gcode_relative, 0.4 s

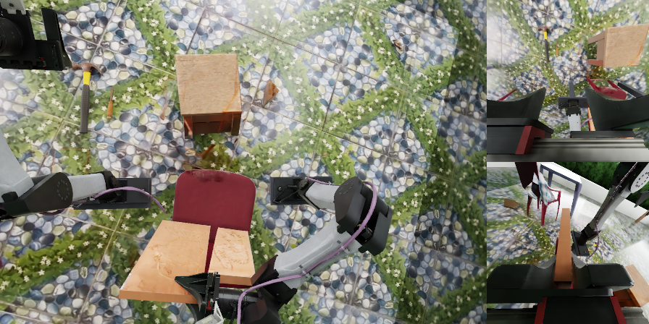R -218 85 245, 16 99 -5, 94 -13 32, 21. L 269 353 324, 47 1 -88, 0 -100 -1, 87. Camera 3 23 865, 11 -14 -98, -1 -99 14

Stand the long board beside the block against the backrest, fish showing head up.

T1 G91 G1 X-0.2 Y0.5 Z1.0 A0.0 B0.0 C0.0 S0.0
